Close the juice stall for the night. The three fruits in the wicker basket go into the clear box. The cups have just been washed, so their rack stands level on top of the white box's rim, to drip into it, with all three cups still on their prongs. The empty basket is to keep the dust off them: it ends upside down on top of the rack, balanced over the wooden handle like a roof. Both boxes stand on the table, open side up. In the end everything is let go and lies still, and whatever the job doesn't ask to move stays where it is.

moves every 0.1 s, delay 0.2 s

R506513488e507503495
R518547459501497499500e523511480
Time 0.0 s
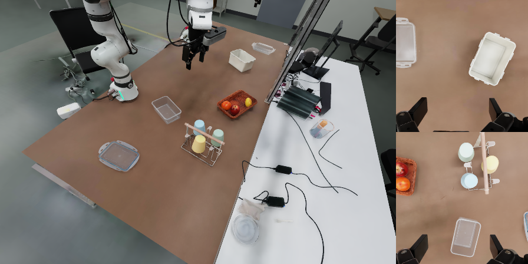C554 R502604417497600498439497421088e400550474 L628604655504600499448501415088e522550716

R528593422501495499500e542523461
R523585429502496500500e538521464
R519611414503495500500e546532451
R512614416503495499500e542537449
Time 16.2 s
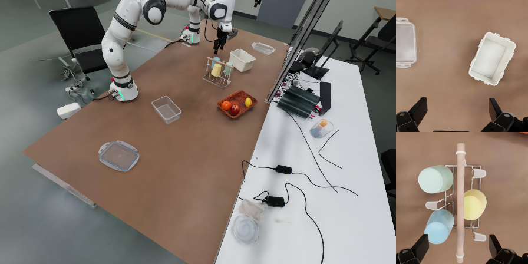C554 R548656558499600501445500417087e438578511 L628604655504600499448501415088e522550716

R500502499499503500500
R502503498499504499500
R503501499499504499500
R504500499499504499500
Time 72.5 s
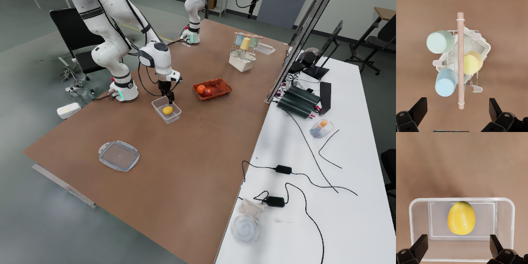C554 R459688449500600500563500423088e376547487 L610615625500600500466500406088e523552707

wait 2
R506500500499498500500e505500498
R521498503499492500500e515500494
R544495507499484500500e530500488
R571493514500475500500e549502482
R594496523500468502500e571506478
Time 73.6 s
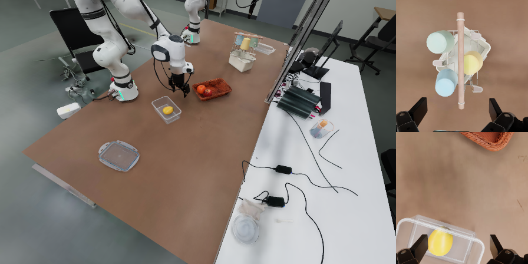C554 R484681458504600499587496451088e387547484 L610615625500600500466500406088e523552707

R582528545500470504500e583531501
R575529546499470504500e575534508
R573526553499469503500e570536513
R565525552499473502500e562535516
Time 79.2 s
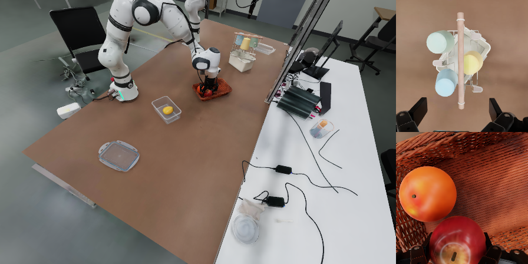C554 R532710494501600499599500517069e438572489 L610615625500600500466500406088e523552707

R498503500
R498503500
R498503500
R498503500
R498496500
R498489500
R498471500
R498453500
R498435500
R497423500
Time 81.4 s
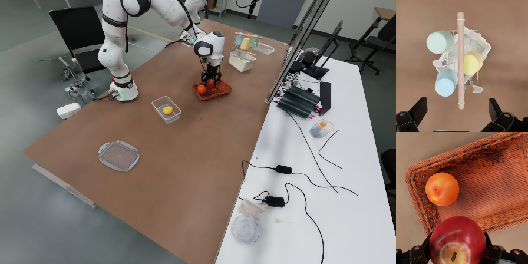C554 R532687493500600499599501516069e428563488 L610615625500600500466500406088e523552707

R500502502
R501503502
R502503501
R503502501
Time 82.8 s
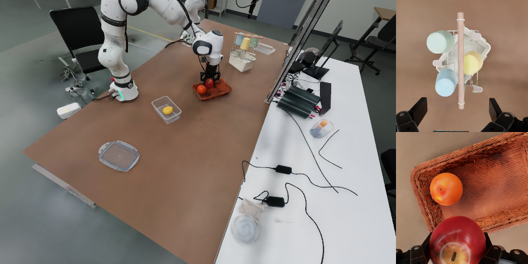C554 R531686492499600499599501517069e426561487 L610615625500600500466500406088e523552707

R453491435501488499490e462478482
R441488430501486499490e453474483
R430488430501485499490e445472486
R421489433501484499490e440473490
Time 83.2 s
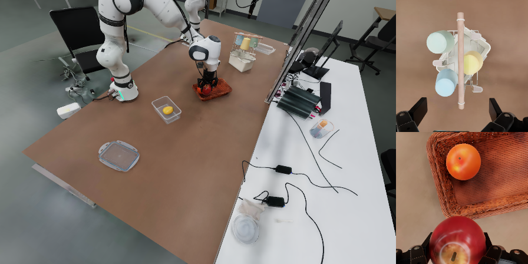C554 R524687475499600499596501526069e422559482 L610615625500600500466500406088e523552707

R415491438501483498490e437474495
R412494445501483498490e436477500
R411496454501483498490e437480505
R414497464501484498490e440483510
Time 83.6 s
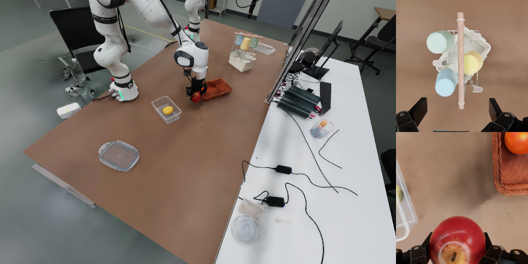C554 R504686452498600499591502542069e409553478 L610615625500600500466500406088e523552707

R419498473500485498490e444486514
R427498480500487498490e449489516
R437498486500489498490e455492517
R450498492500491498490e463494516
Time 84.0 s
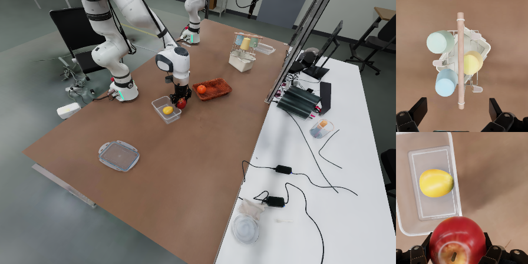C554 R480688438498600500583502556069e396549478 L610615625500600500466500406088e523552707

R466497497500494497490e472496514
R480496501500496497490e480497511
R490495503500497498490
R495495504
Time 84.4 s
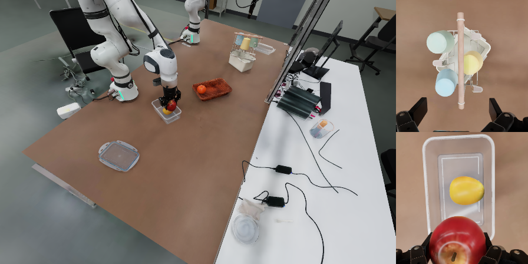C554 R466689434498600500578501562069e388547481 L610615625500600500466500406088e523552707

R497495504
R497495504
R497495503
R496496503
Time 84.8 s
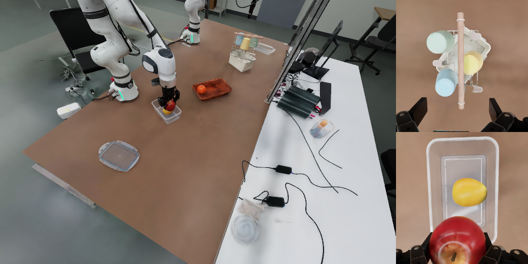C554 R465688434499600500578501563069e387547481 L610615625500600500466500406088e523552707

R497496502
R497497502
R499499501
hold
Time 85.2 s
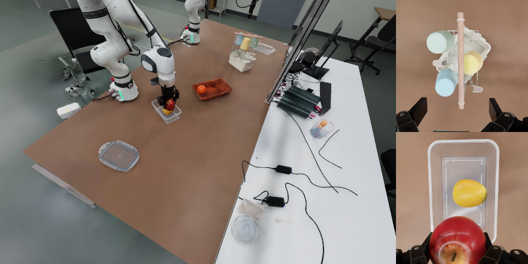C554 R464687435500600500577500564069e385547482 L610615625500600500466500406088e523552707

hold
hold
hold
hold
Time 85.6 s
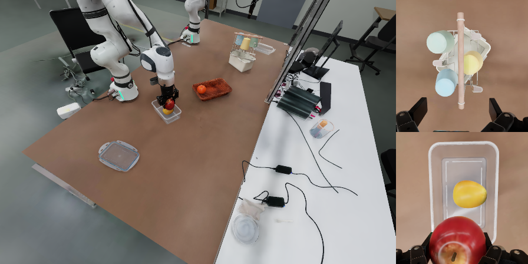C554 R464687435500600500577500564069e384547483 L610615625500600500466500406088e523552707

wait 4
R501505499
R501508499
R500516498
R500523498
R499528499
R499531500
R500532500
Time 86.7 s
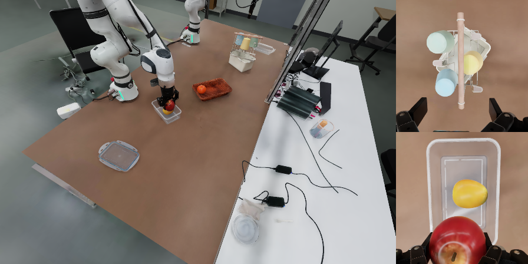C554 R464690435501600500577500564069e387547481 L610615625500600500466500406088e523552707

R500531500
R500530499
R500530499
R500529499
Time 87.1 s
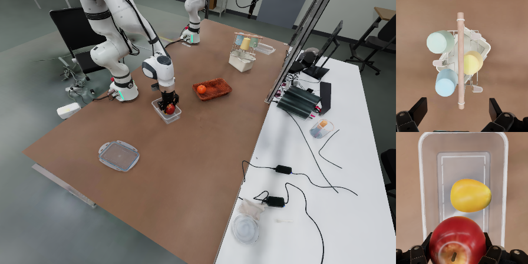C554 R464699435500600500577500563069e394549477 L610615625500600500466500406088e523552707

R500528499
R500523499
R500518499
R501510499
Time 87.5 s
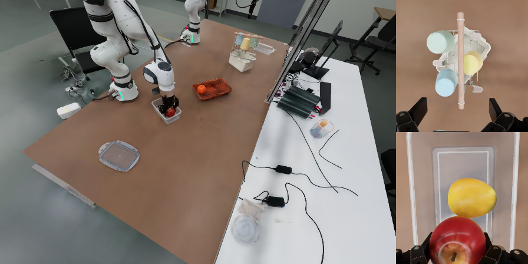C554 R464706435500600500577500563069e400551473 L610615625500600500466500406088e523552707

R502505498
R502502498
R503501497
R502501498
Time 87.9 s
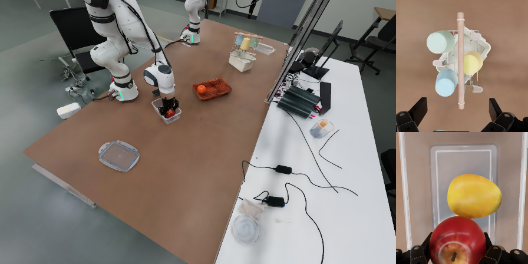C554 R463710435500600500577500563069e403552471 L610615625500600500466500406088e523552707

R502501498
R502501498499500500514
R501501498500500500509
R501502499500500500509
R500501499500500500506
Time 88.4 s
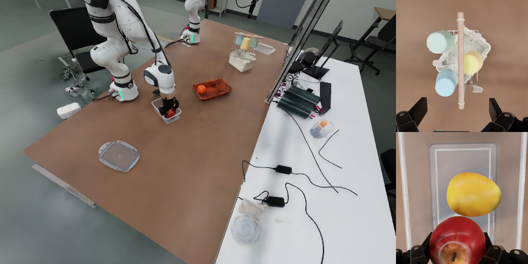C554 R464710435501600500577499563071e403552471 L610615625500600500466500406088e523552707

hold
hold
hold
hold
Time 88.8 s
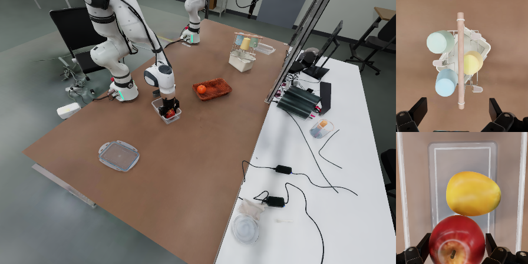C554 R464710435501600500577499563078e403552471 L610615625500600500466500406088e523552707

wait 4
R499493500
R499486500
R499466500500500500510
R499448501500500501510
R497431502500500501510
R496422503
R495433504
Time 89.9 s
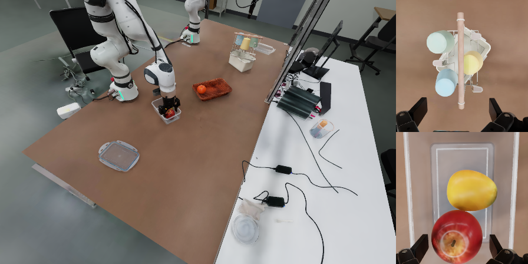C554 R465704434500600500578500563088e399551473 L610615625500600500466500406088e523552707

R493448506
R493470506
R494486506
R494495506
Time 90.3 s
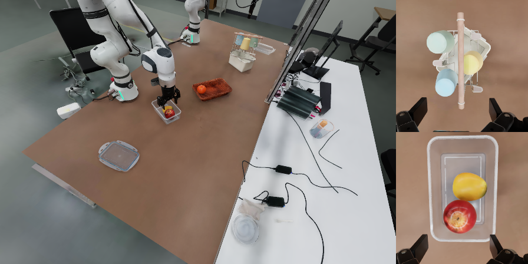C554 R465686433501600500578500563088e386547482 L610615625500600500466500406088e523552707

R494499506
R494499506
R494499506
R496498506
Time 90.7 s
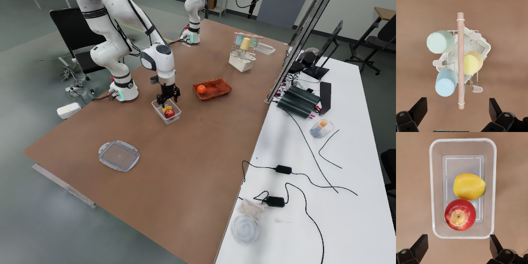C554 R465684433501600499578500563088e383547483 L610615625500600500466500406088e523552707

R497497504
R499496504
R499496503
R500497503
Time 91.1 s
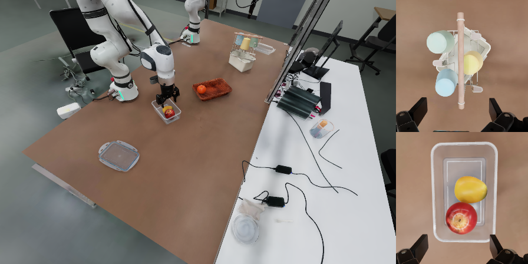C554 R464684434499600500578500563088e383547483 L610615625500600500466500406088e523552707

R500498502
hold
hold
hold
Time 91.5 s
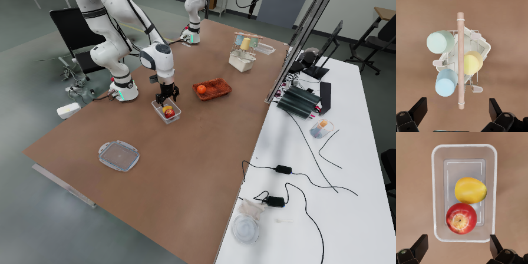C554 R463683435500600500577500563088e382547484 L610615625500600500466500406088e523552707

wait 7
R502501501e502500499
R506501502500502500500e503500498
R511501505500504500500e506500496
R518501508500507500500e510501495
R526501511500509500500e515501492
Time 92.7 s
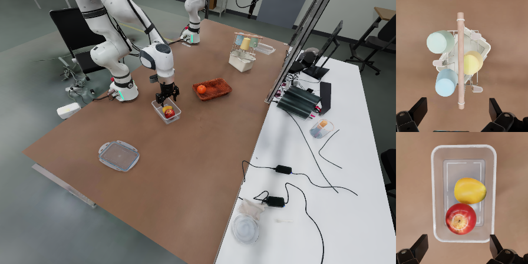C554 R464683435500600500578500563088e382547485 L610615625500600500466500406088e523552707

R533501514500512500500e520502490
R540503517500514500500e526502488
R544505520501515500500e531503487
R547506524501516501500e536504487
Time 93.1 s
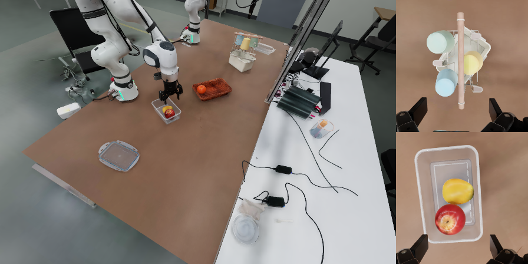C554 R468682439501600499582500557088e382547484 L610615625500600500466500406088e523552707

R550508527501518501500e539506489
R552508532501520501500e541507490
R553509538501520501500e543508493
R553510543501521501500e543509495
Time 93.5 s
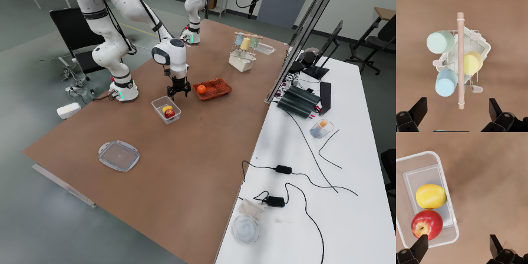C554 R480682447501600499590499543088e388547483 L610615625500600500466500406088e523552707

R551511547501521501500e543511498
R549512550501521502500e543512500
R547512552501521502500e543513504
R545513552500521502500e542514507
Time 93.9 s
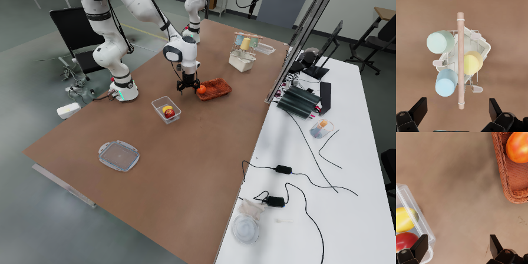C554 R496684463502600500598498521088e399549482 L610615625500600500466500406088e523552707

R542514551500521501500e541515509
R538515550500520501500e539515511
R534515548500519501500e537516512
R531515546500518502500e534516513
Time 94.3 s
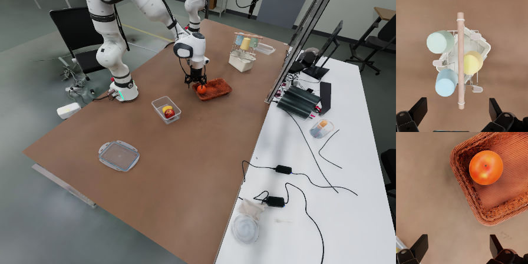C554 R507686482501600500600499500088e408552485 L610615625500600500466500406088e523552707

R528514543499517502500e531516514
R525513540499515501500e528515514
R521512534499513501500e525514513
R518512527499511501500e521512511
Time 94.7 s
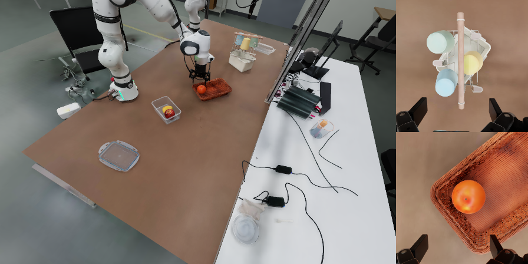C554 R513688496501600501599499484088e414555488 L610615625500600500466500406088e523552707

R515510518499509501500e518511509
R512508509499506501500e514509506
R510507502499504501500e511507504
R508505497
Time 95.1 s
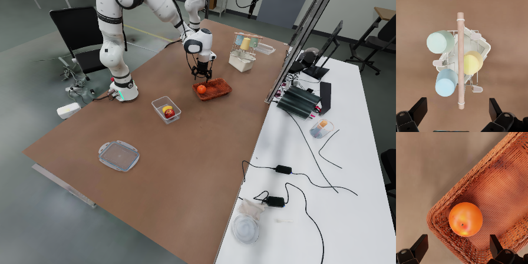C554 R517690509500600501596500472088e419557492 L610615625500600500466500406088e523552707

R507505496
R507505496
R506505497
R506505497
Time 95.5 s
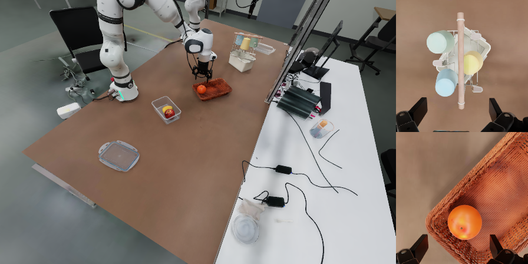C554 R518691509500600500595500470088e420558492 L610615625500600500466500406088e523552707

R506505497
R505504498
R503502499
hold
hold
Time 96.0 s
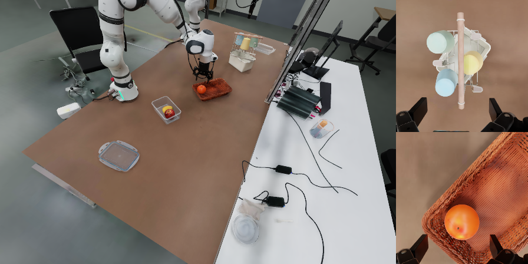C554 R519692509500600500595500469088e422559492 L610615625500600500466500406088e523552707

R498498500
R498498500
R498498499
R498498499
R498498499
R498498499
R498498499
R498501499
R498504499
R498512499
R498521499
R499527499
R502532500
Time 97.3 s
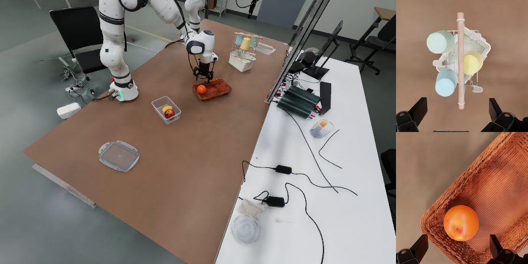C554 R519693509499600500595501469088e423560493 L610615625500600500466500406088e523552707

R503534500
R504534500
R504533500
R504532500
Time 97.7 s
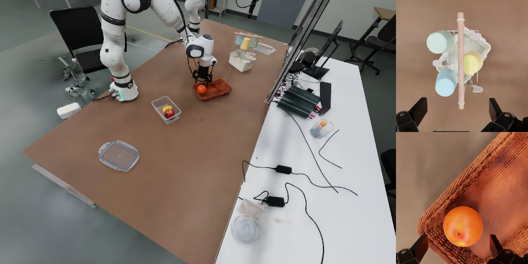C554 R519698509498600500595501469088e425561493 L610615625500600500466500406088e523552707

R504530500
R504529500
R505524500
R505520500
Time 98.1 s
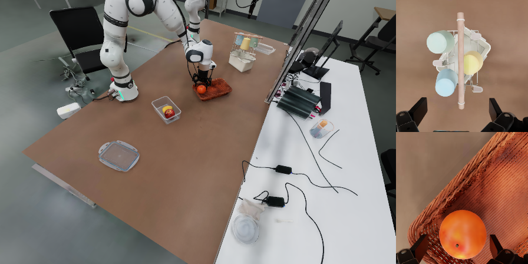C554 R518707509498600500595502469088e430565494 L610615625500600500466500406088e523552707

R505514500
R506510501
R506507501
R506506501
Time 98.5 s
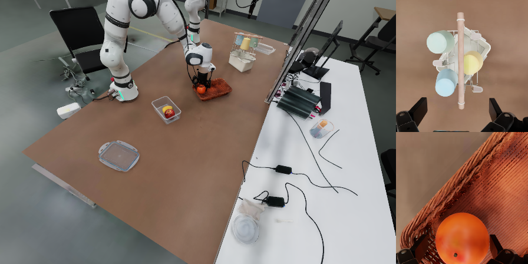C554 R518711508498600500595502469088e432567494 L610615625500600500466500406088e523552707

R506506501
R506506501
R505506501500500498460
R504505500500500499460
R503504500500500500460
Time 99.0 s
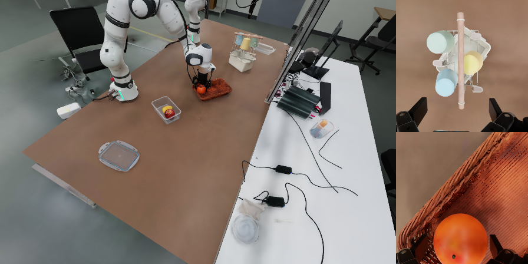C554 R519712508499600500595501469088e432567494 L610615625500600500466500406088e523552707

R501501500500500500460
R500502500500500500460
R499502500500500500460
R499502500500500500460
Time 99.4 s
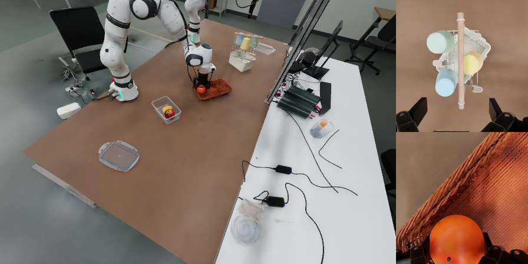C554 R520712509500600500595500469069e433567494 L610615625500600500466500406088e523552707

R499502500
R499502500
R499502500
R499502500
R499495500
R499489500
R499470500
R499452500
R498435499
R496422499
R494429499
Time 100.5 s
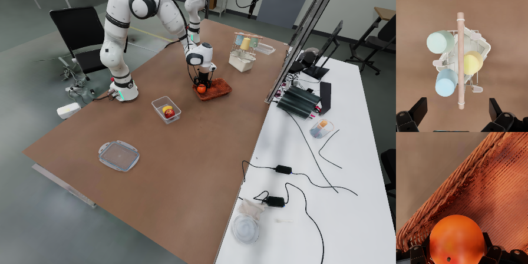C554 R521709509500600500595500469069e431566494 L610615625500600500466500406088e523552707

R492441499
R491462499
R491478499
R491487499
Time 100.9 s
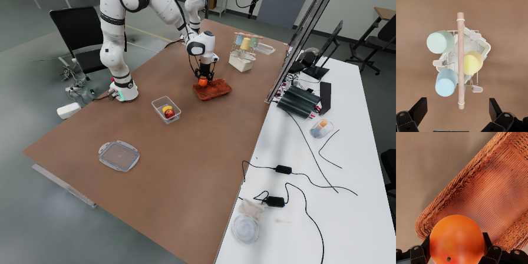C554 R522692509501600500595499469069e423560493 L610615625500600500466500406088e523552707

R491489499
R492489499
R493489499
R495492500
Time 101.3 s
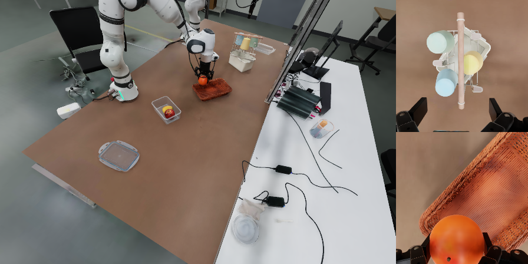C554 R521690509500600500595500469069e422559493 L610615625500600500466500406088e523552707

R496495500
R498499500
hold
R501503501
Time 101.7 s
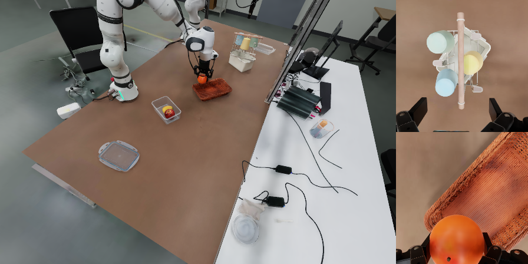C554 R519687508500600500595500469069e419558492 L610615625500600500466500406088e523552707

R502502501
R503502501
R503502500
R503502500
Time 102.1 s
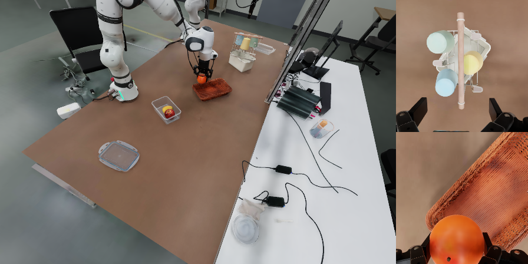C554 R519687508500600500595500469069e419557492 L610615625500600500466500406088e523552707

R503502500
R503502500
R503502500
R502501498e502501500
R499498493500504500490e499499498
R495495485500510500490e493496495
R488490475500517500490e485491492
R479485466500523500490e475487489
R468479459500529500490e463482486
R458474453500534500490e452478485
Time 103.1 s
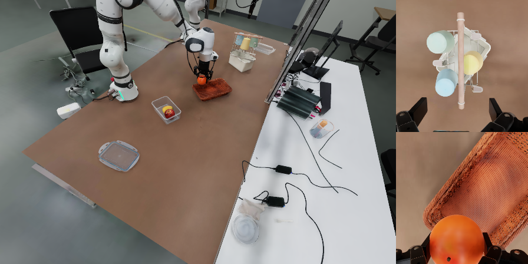C554 R519688506500600500592500461069e419557491 L610615625500600500466500406088e523552707

R449472450500538500490e443477486
R441472449500541500490e436477488
R435474450500544500490e431479492
R430476452500547500490e427482495
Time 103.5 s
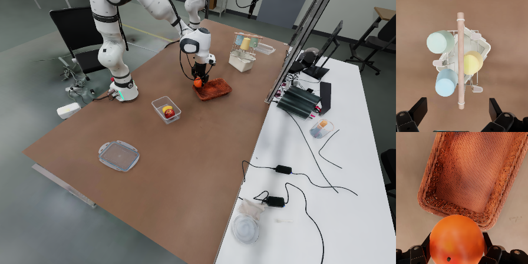C554 R511683490500600500571500429069e409553487 L610615625500600500466500406088e523552707

R426479454500549500490e425485500
R423483458500549500490e423489504
R422486462500550500490e423493509
R422490467500549499490e424498513
